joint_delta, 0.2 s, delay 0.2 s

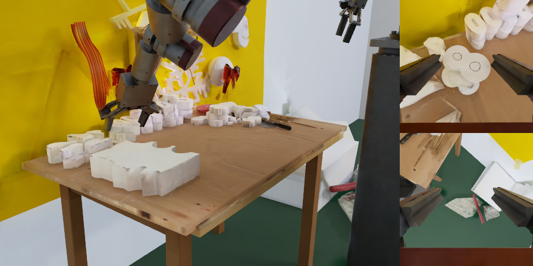R joints 103 -48 -63 -123 52 128 -16, 308 -485 263, 28 0 -96, 59 -79 17, 82. L joints 56 75 -32 -53 -7 30 -53, 585 274 60, 62 -23 -75, -36 -93 -1, 82. Camera -249 957 366, 61 -74 -29, -77 -64 0

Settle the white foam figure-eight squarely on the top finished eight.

L499507499514507492496501
